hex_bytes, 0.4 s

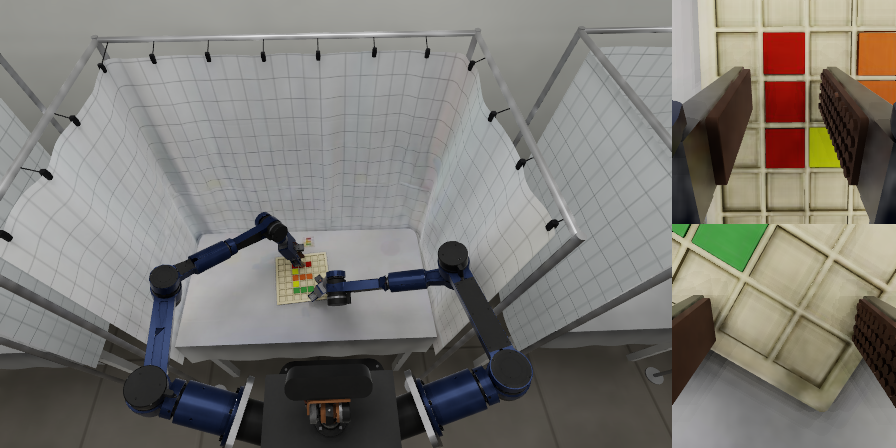R -58 1322 546, -18 96 22, 79 1 61, 61. L -141 1289 672, 31 95 4, 12 0 -99, 32. Camera 1337, 0 83 55, 100 0 0

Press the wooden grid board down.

8207F677F7F67C581D01B83380175E800800800040
